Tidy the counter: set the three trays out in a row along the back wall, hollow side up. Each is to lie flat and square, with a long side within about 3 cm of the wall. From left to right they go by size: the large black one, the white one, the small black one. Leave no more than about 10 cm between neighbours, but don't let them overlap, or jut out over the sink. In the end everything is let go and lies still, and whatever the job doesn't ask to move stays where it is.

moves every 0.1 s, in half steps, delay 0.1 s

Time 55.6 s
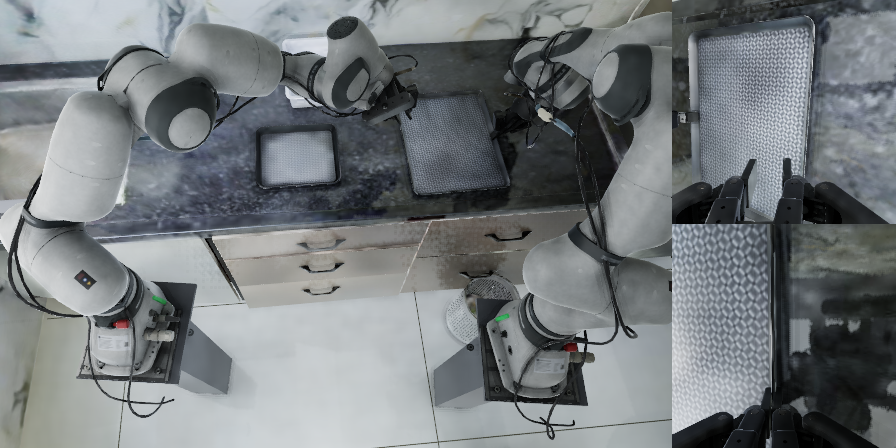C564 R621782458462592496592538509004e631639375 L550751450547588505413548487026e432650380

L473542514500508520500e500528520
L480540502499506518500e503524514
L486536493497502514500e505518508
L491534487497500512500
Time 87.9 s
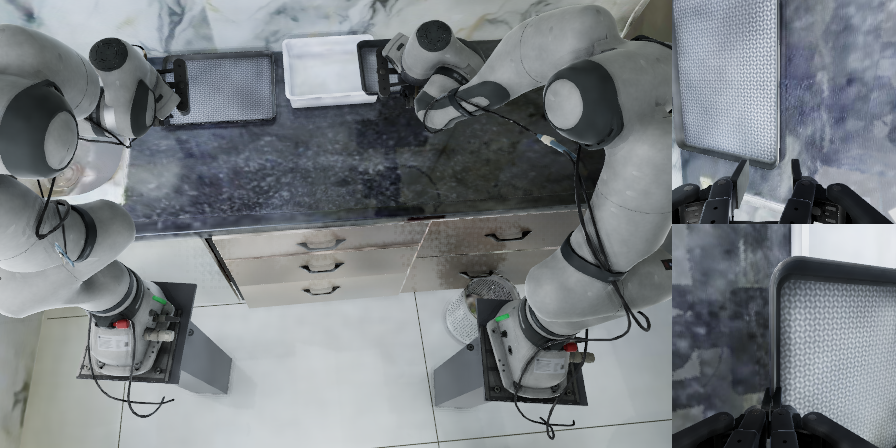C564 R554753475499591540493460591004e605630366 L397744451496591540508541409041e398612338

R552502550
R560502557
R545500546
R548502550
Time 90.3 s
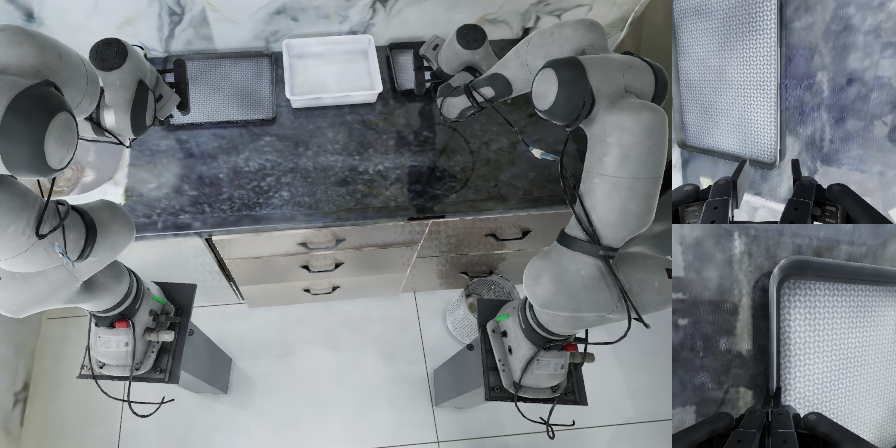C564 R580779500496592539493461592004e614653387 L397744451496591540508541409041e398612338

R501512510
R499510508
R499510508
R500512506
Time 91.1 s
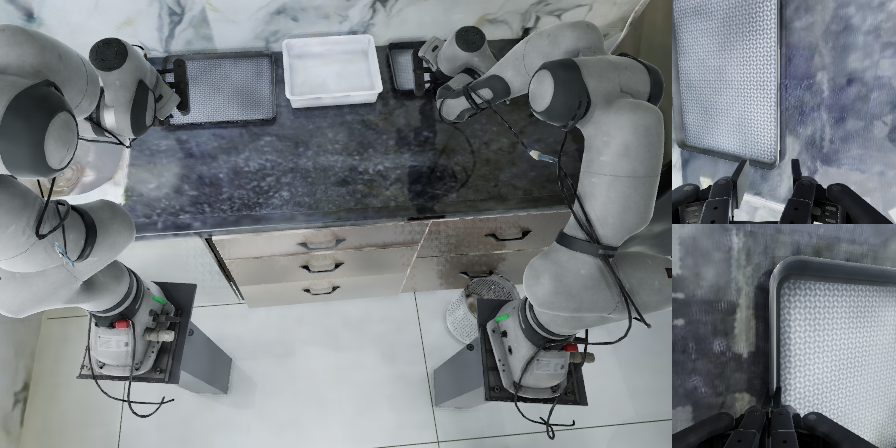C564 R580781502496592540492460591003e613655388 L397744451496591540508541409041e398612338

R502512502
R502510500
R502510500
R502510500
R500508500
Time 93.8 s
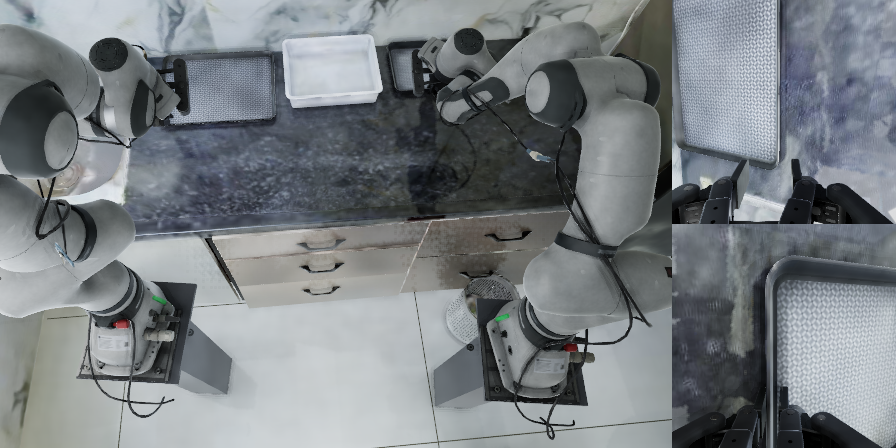C564 R580781503497591542492458590019e613655388 L397744451496591540508541409041e398612338

R506406448496500500516
R508368426496500500507
R513340409
R517368413494500498500
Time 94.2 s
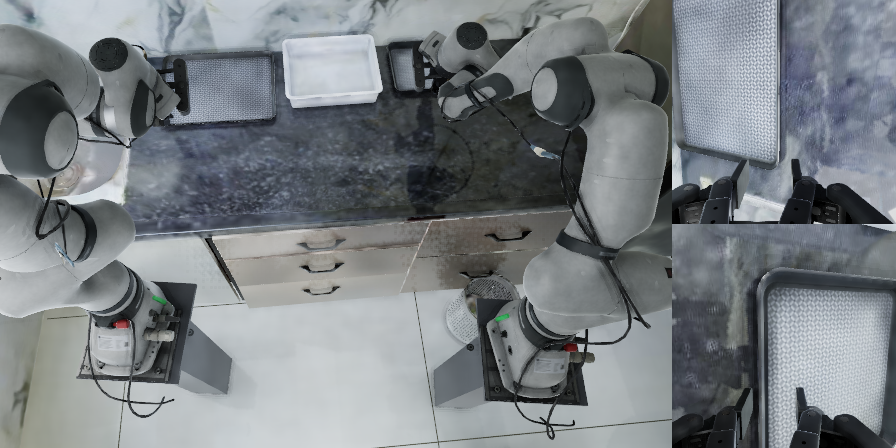C564 R579773502496590543493457590040e614650385 L397744451496591540508541409041e398612338

R517366403492500497500
R518368395492498497500
R516358391492498497500
R517388405494496496500
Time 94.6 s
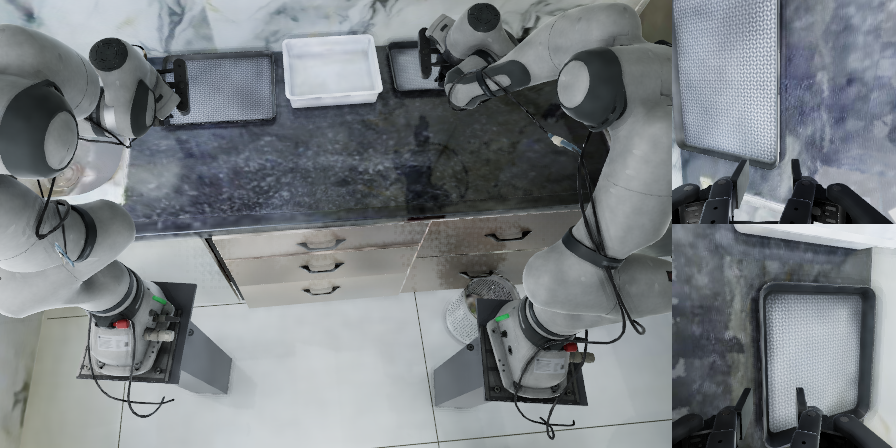C564 R580755495495590543495457590040e616637375 L397744451496591540508541409041e398612338

R518422421494496494500
R515460435494496494500
R512484449494496496500
R511490459494496498500
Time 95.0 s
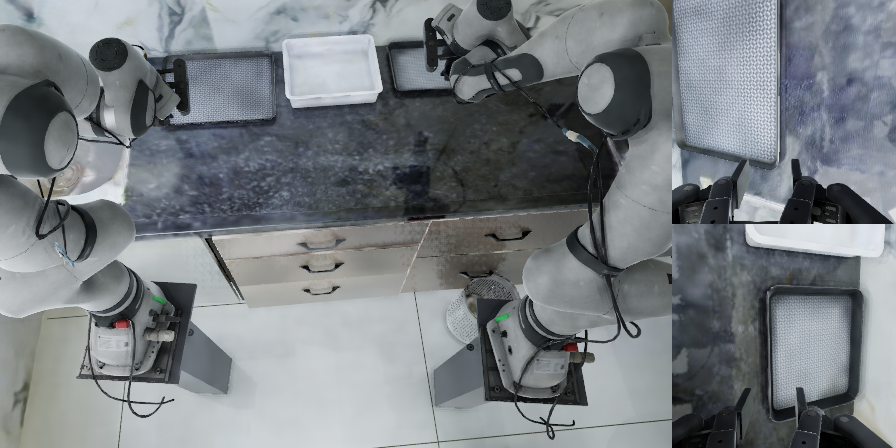C564 R580744489496590543494457590040e617629367 L397744451496591540508541409041e398612338

R511488467494496498500
R510482473
R508482481
R503486486
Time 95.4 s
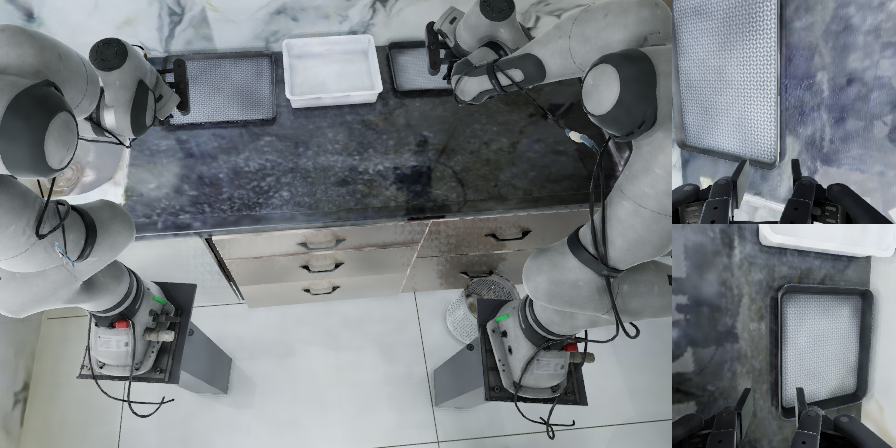C564 R582744486496591541493459591040e617627365 L397744451496591540508541409041e398612338

R499494492
R498502500
R498506504
R499506508
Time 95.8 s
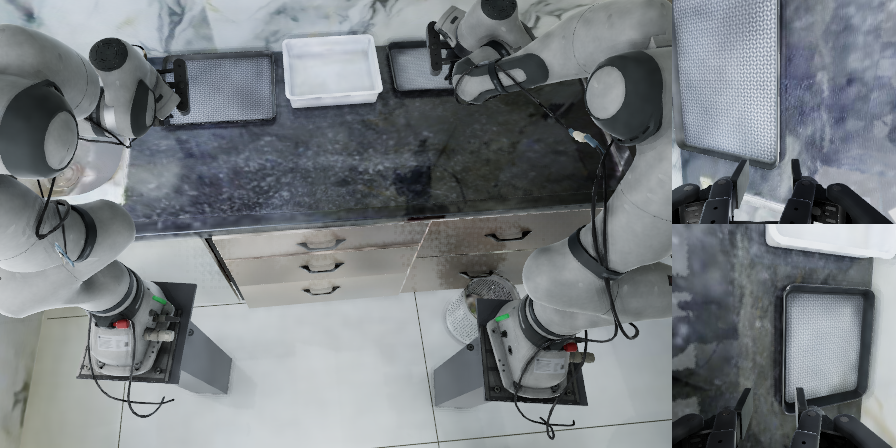C564 R582742484497591540492460591040e617625362 L397744451496591540508541409041e398612338

R499504508
R499504508
R497504508
R497504508
R497504508
R497504508
R497502508
R497500510
R497500508
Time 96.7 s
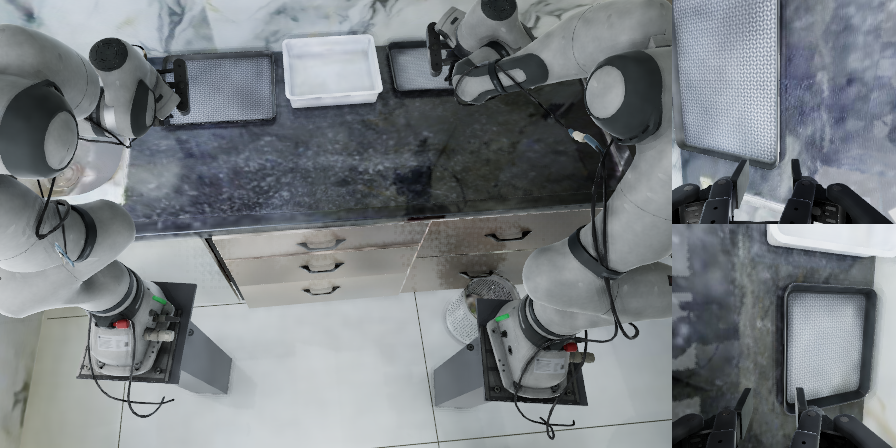C564 R582743484497592540492460591040e617626363 L397744451496591540508541409041e398612338

R498500506
hold
hold
hold
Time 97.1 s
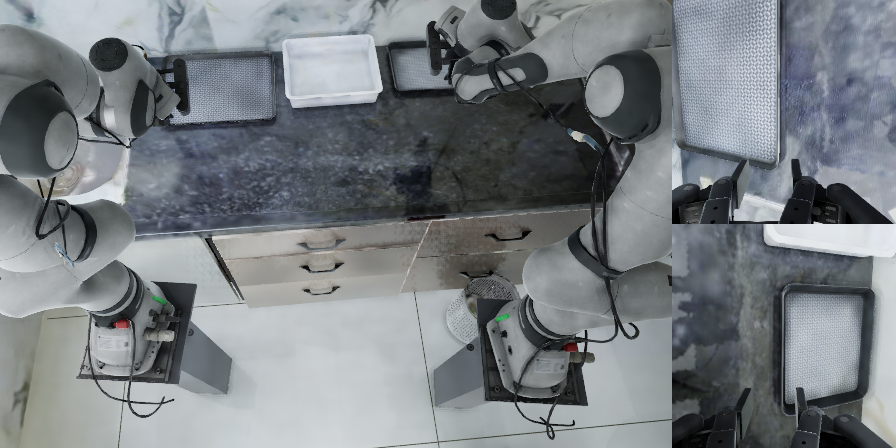C564 R582743485497592540492460591040e617626363 L397744451496591540508541409041e398612338

hold
hold
hold
hold
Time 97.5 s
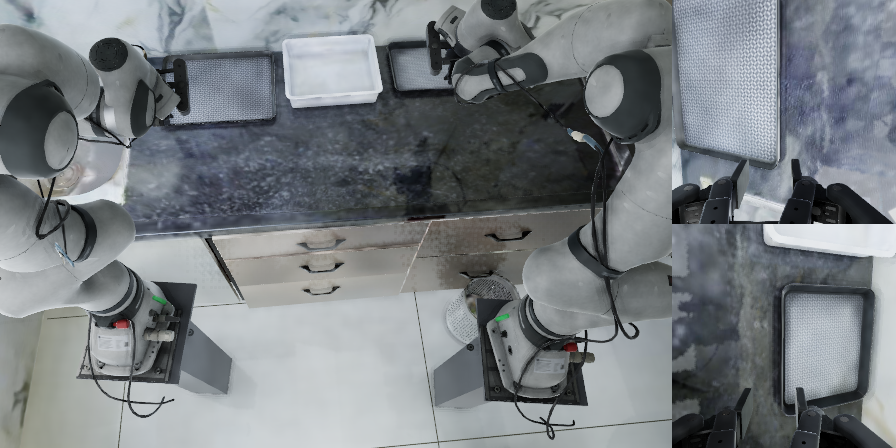C564 R582743485497592540492460591040e617626363 L397744451496591540508541409041e398612338

hold
hold
hold
hold
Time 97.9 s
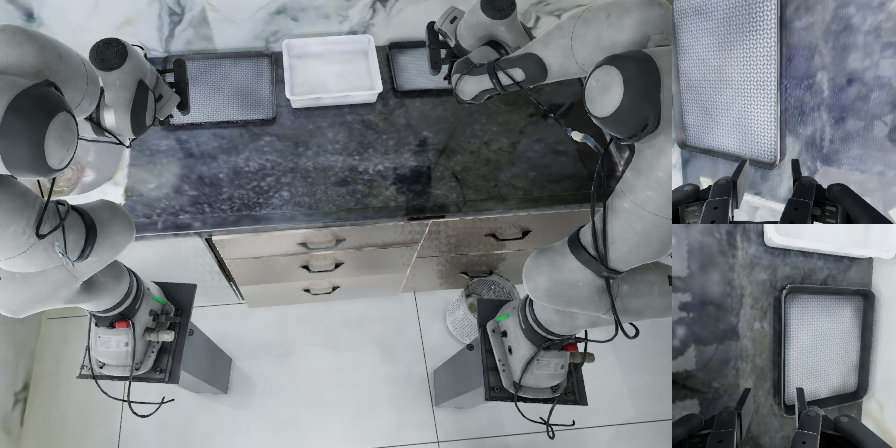C564 R581743485497592540492460591040e617626363 L397744451496591540508541409041e398612338

hold
hold
hold
hold
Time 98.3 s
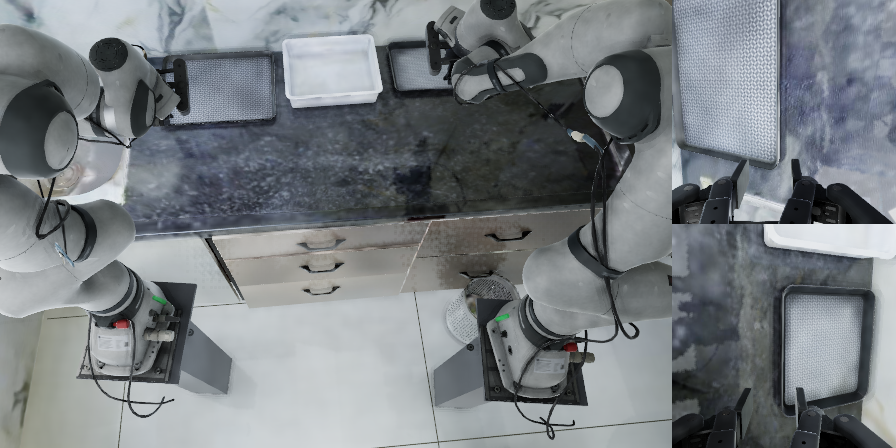C564 R581743485497592540492460591040e617626363 L397744451496591540508541409041e398612338

done
